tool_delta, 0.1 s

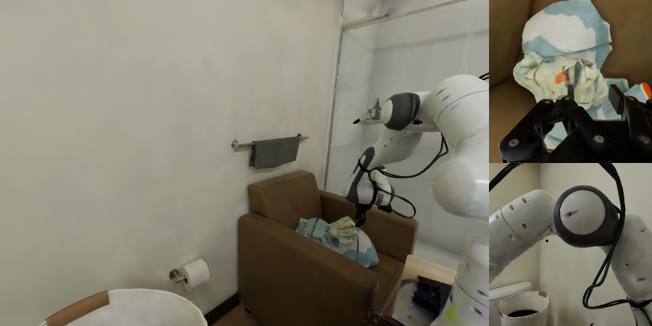R 584 543 1002, 7 94 34, -33 34 -88, 50. Camera 458, 0 24 97, 100 -1 0

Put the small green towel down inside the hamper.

R499501501499500500499
